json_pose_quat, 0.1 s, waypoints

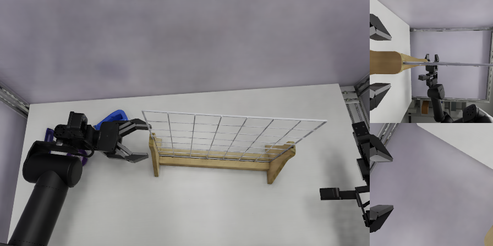R 337 -424 205, 100 -3 0, 2 54 84, 70. L 381 108 165, -17 -99 0, -99 17 0, 70. Camera 161 35 816, 37 -4 -93, -12 -99 0
{"right": {"position": [0.337, -0.424, 0.205], "rotation": [0.626, 0.350, 0.615, 0.329], "gripper": 0.070}, "left": {"position": [0.381, 0.108, 0.165], "rotation": [0.541, 0.454, -0.542, 0.457], "gripper": 0.070}}

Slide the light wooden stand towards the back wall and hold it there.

{"right": {"position": [0.336, -0.424, 0.205], "rotation": [0.651, 0.296, 0.643, 0.273]}, "left": {"position": [0.378, 0.094, 0.164], "rotation": [0.540, 0.456, -0.542, 0.455], "gripper": 0.064}}
